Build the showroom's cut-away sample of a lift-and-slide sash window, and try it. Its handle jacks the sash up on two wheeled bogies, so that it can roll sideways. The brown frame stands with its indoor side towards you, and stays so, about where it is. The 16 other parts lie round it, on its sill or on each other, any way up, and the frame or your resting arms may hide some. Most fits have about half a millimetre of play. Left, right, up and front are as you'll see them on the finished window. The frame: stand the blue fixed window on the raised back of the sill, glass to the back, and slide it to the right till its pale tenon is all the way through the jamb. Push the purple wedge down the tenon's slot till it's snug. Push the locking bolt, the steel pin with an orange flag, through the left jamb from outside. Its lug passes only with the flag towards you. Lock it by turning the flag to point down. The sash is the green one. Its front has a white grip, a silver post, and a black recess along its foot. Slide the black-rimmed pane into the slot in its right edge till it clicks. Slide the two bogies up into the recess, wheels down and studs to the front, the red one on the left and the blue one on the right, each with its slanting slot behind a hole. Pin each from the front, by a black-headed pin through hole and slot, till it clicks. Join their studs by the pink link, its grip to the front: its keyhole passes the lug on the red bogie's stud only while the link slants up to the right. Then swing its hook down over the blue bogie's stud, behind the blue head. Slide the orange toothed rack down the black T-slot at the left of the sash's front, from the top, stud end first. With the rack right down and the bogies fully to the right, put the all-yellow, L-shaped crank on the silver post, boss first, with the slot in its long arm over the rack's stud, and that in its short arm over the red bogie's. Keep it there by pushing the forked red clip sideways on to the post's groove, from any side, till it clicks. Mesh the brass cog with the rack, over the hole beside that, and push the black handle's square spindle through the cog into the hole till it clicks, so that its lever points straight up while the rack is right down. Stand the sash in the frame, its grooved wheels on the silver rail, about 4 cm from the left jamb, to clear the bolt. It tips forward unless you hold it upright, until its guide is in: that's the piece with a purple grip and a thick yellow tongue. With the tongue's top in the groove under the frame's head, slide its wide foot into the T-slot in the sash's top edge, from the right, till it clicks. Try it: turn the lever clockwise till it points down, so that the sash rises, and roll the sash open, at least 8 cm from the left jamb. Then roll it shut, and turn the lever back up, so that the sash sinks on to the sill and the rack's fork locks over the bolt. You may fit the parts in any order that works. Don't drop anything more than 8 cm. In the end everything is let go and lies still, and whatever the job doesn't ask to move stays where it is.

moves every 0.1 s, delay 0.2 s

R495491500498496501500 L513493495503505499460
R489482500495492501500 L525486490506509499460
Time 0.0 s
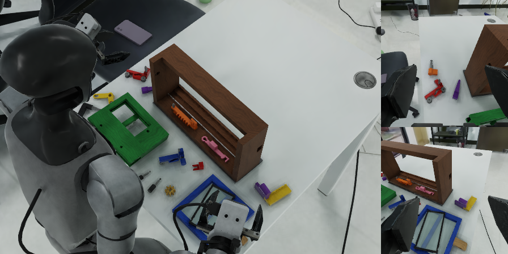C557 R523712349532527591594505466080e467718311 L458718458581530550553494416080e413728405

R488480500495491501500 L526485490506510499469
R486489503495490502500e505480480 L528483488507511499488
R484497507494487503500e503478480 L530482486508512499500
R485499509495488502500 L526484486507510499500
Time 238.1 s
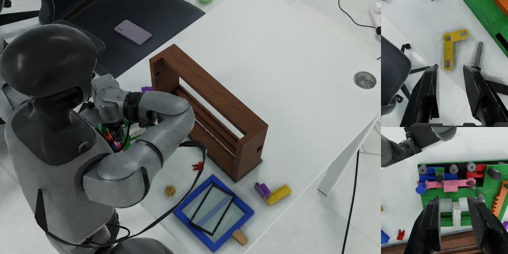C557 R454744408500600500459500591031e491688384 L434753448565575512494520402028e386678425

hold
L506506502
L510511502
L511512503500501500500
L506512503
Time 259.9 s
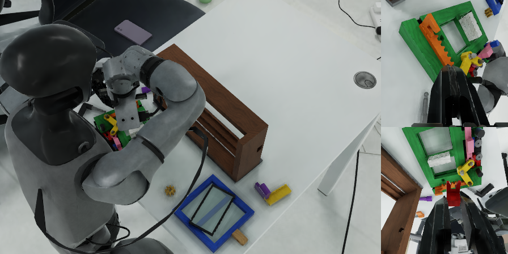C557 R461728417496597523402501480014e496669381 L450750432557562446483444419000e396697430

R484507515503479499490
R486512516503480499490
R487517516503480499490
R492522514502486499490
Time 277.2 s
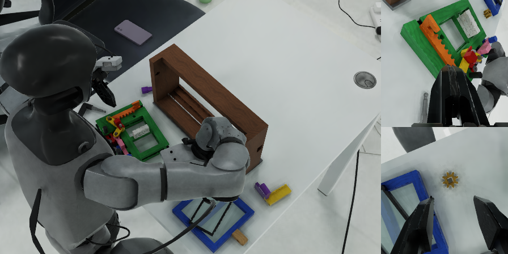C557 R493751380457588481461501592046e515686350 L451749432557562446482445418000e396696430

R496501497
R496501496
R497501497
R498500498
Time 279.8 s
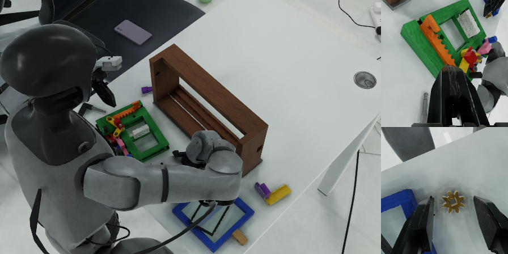C557 R487760377455587480462502592046e514692351 L451749432557562446482445418000e396696430

R501501499500499500469
R501501499500500499476
R501501500500500499476
R501501500500500500476
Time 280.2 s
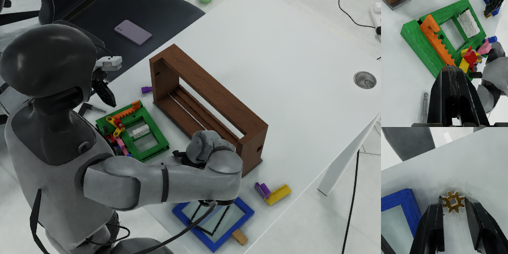C557 R487760377455587480461501592024e513692351 L451749432557562446482445418000e396696430

hold
hold
hold
hold
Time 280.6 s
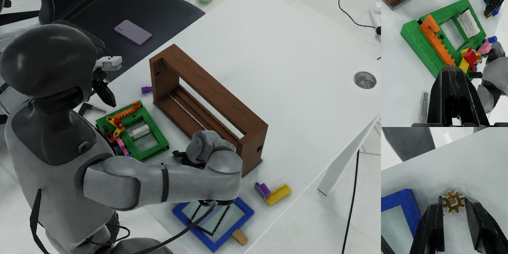C557 R486760377454587480461501592024e514692351 L451749432557562446482445418000e396696430

R500489500
R500478500
R496473506500506500490
R491473514501513502490
R488478520501519502490
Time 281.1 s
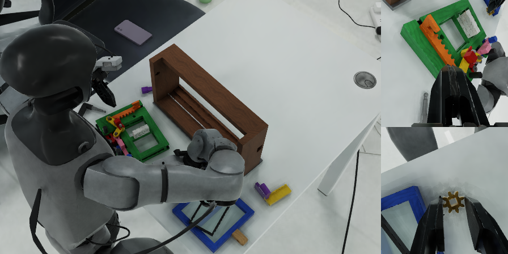C557 R488757377456587480462503593024e514689349 L451749432557562446482445418000e396696430

R488481522501521502490
R487484524502522501490
R488485525502523501490
R487486525502523501490e500500498
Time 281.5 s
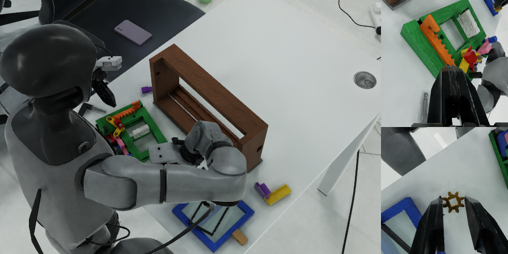C557 R485751382452587489483503599024e515686348 L451749432557562446482445418000e396696430

R487487525502523501490e500502500
R487487525502523501490
R487488525501523501490
R486488525501522502490
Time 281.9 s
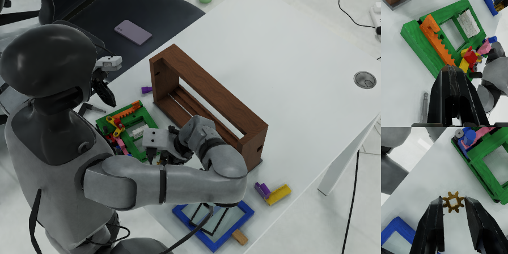C557 R482748389451587502508502600024e515685347 L451749432557562446482445418000e396696430

R487488526502522501490
R488488526502522501490
R487488525502522501490
R488489525502522501490
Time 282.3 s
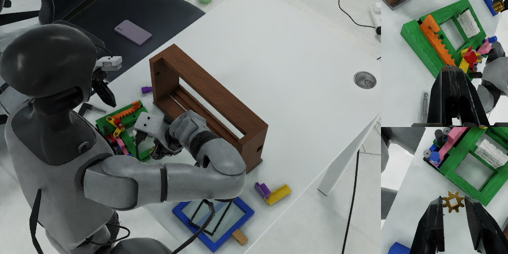C557 R477746397454587517539502592024e515687351 L451749432557562446482445418000e396696430

R488490524502522501490
R489491522501521501490e490520514
R490491521501521501490e487523515
R493491523502521500490
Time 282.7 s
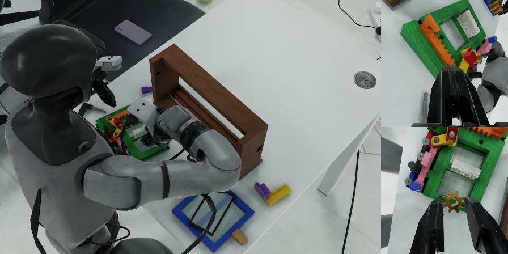C557 R473744405460587530562502579024e512690356 L451749432557562446482445418000e396696430

R494490523502521500490
R492492522502521501490
R492492521501521501490
R492493522501522501490
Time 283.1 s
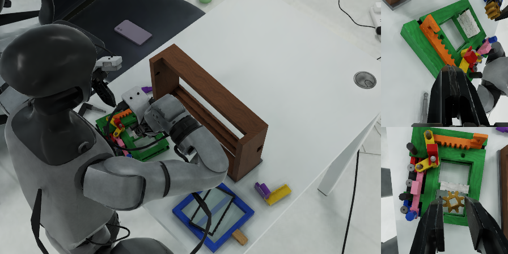C557 R470743412469587539579501561024e507699362 L451749432557562446482445418000e396696430

R492494522501522502490e483507515
R492496520501522502490e486504512
R491498519501521502490
R487502518501519502490
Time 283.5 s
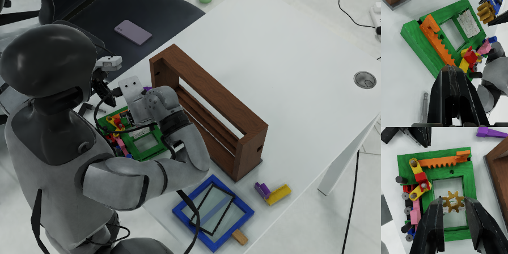C557 R468743419481587546593500538024e499705368 L451749432557562446482445418000e396696430

R490506517501517502490
R494506513501513502490
R497506511502507501490
R498505509502503500490e491506501
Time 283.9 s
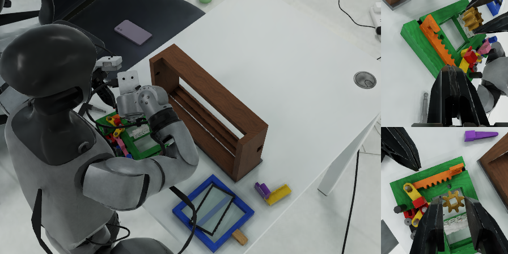C557 R464745425491587549599501516024e494708371 L451749432557562446482445418000e396696430

R496505508e492505501
R496502507
R499500507
R496499507
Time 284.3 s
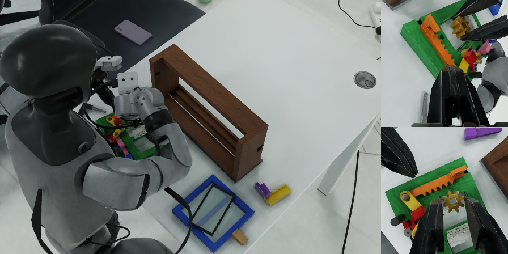C557 R464748426493587549599501512024e491709371 L451749432557562446482445418000e396696430

R495500507
R495500506
R495498506503499501490
R495498506503499501490
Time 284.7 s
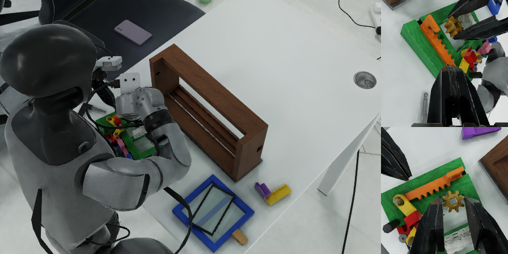C557 R465750427494587549599501511024e490709372 L451749432557562446482445418000e396696430

R495496506502499501490
R495495505
R495494504
R495494504503498501490
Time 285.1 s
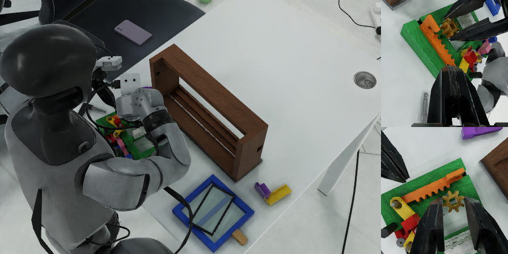C557 R465751428494587549599501511024e490709372 L451749432557562446482445418000e396696430

R495494504503498501490
R495494504503498501490
R497495503
R498497502
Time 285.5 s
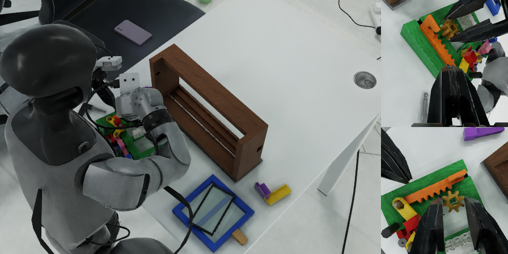C557 R464751428493587549599501512024e490709372 L451749432557562446482445418000e396696430

R499498501
hold
hold
hold
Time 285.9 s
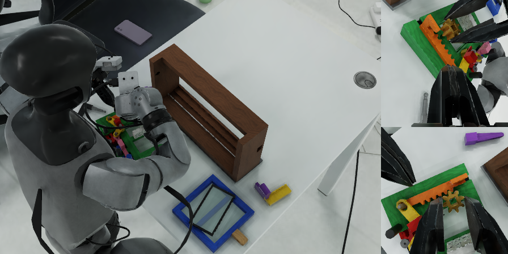C557 R463750429492586551599501513024e490709372 L451749432557562446482445418000e396696430

hold
R500502500
R499504501499500500490
R499504500
R500503500
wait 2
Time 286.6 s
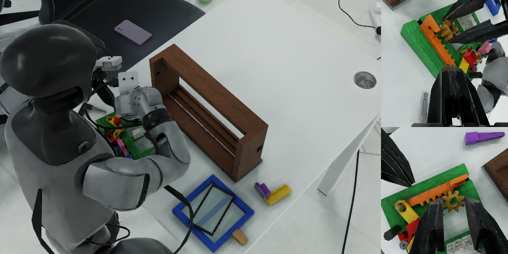C557 R463751429492586550599501513024e490709372 L451749432557562446482445418000e396696430

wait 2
R499502499
R500504499
R500506499499500500490
R500506499
R500506499
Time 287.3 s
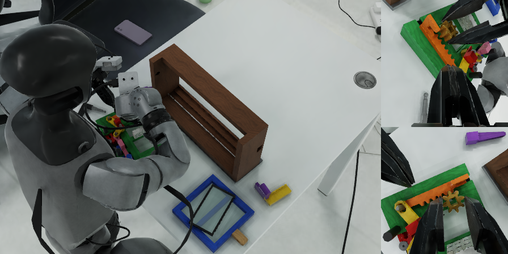C557 R463751429492586550599501513024e490709372 L451749432557562446482445418000e396696430

R499504499
R499503499
R500503499
R500502499
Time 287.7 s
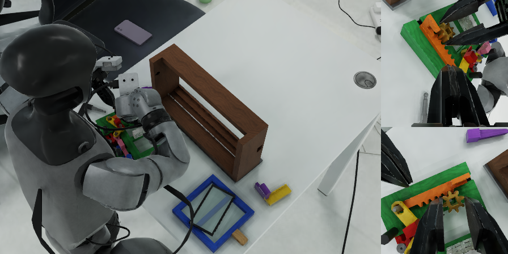C557 R463752429493586550599501513024e489709372 L451749432557562446482445418000e396696430

R500502498
R500502498
R500501499
hold
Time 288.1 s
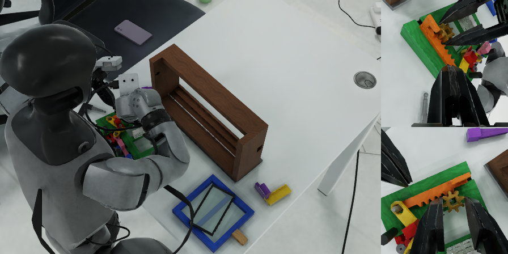C557 R463753429492587549599501513024e489709372 L451749432557562446482445418000e396696430

hold
R500500500500500500514
R500500500500500500505
R500498499
R499496498
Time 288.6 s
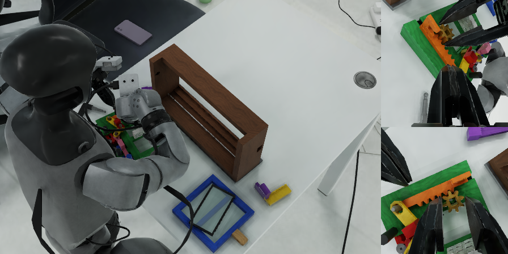C557 R464753429493587549599501513028e489709372 L451749432557562446482445418000e396696430

R500492497
R500489495
R501484491
R501479487
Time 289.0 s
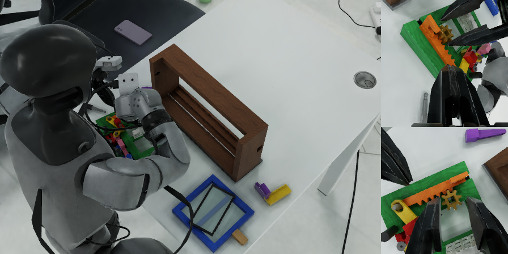C557 R464751429493586550599500513029e490709372 L451749432557562446482445418000e396696430

R500484490
R498492495
R500498498
R500500499
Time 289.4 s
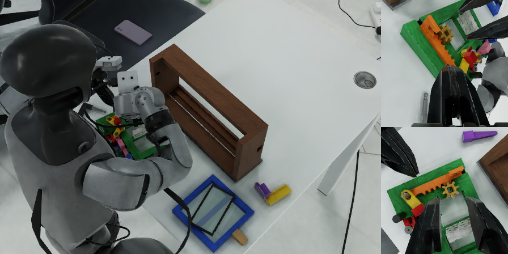C557 R464746426493586550599501513029e491710371 L451749432557562446482445418000e396696430

hold
hold
hold
hold
hold
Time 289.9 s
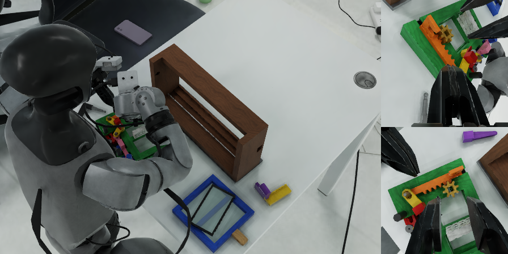C557 R464746426493586550599501513029e491710371 L451749432557562446482445418000e396696430

hold
L494492504501503500534
L488484508502506499534
L485482509506512499523
L486485508508517498505
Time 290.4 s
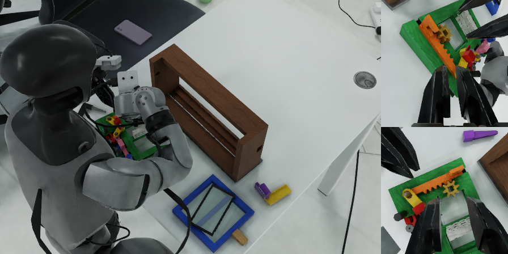C557 R464746425492587550599501513029e491710371 L450747433556562445481445419020e395695430

L487489505509520498500
L486492504509520499500
L486493504510520499500
L488494504510520499500
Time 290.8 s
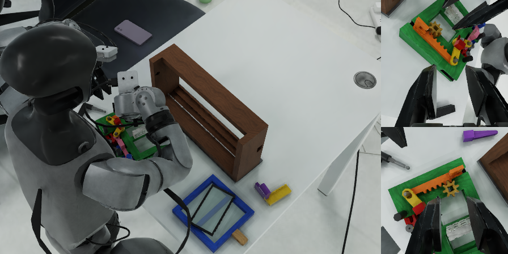C557 R464746425493587550599501513029e491710371 L445742435546565440463453420033e396692431

L488495503510520499500
L489496502509520499500
L489497502509521499500
L490498502510521499500
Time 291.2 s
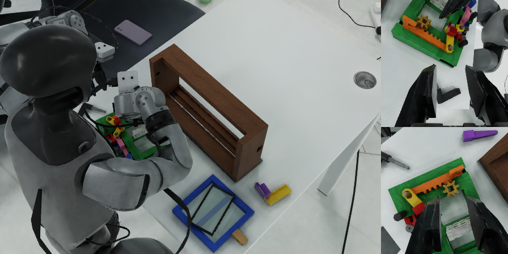C557 R464746425493587550599501513029e491710371 L442740436533571438443463427033e396691432

L490499501510521498500
L490499500509520498500
L491499501509520498500e502490503
L491499501510521498500e503489503
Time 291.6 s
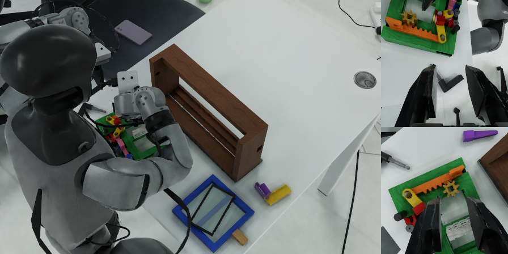C557 R464746425492587550599501513029e491710371 L439739437520577439425472440033e397690432

L490501499509521499500
L490504497508520499500
L492502499509520499500
L492502500509521499500
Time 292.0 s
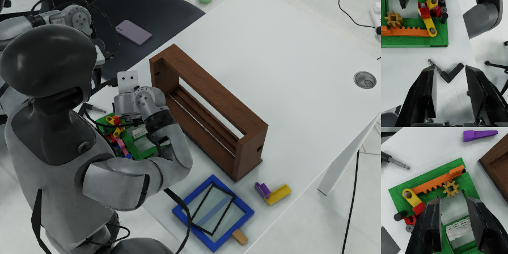C557 R464746425492587550599501513029e491710371 L436738437508583445412480458033e398687433

L492503500509521498500
L492504500509521498500e500491501
L492504499509521498500e500489500
L491506498509520499500
